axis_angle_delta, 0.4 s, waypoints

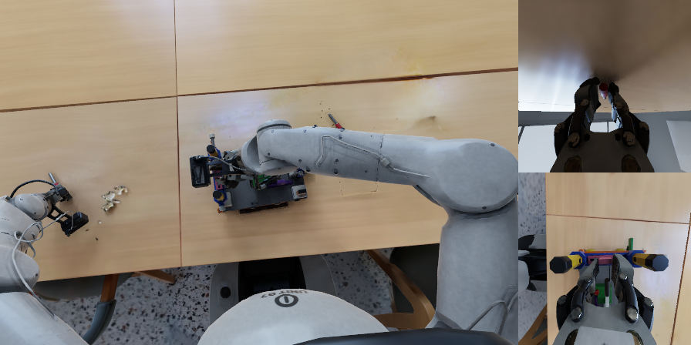R 392 131 192, -2 62 -78, 100 6 2, 23. L 409 681 15, 34 21 -92, -53 85 -1, 14. Camera 238 32 909, 20 -2 -98, -9 -100 0

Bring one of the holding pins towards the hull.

right position: 0.0 0.0 -0.3; gripper: 0.0
left position: 0.0 0.0 0.0; gripper: 0.0
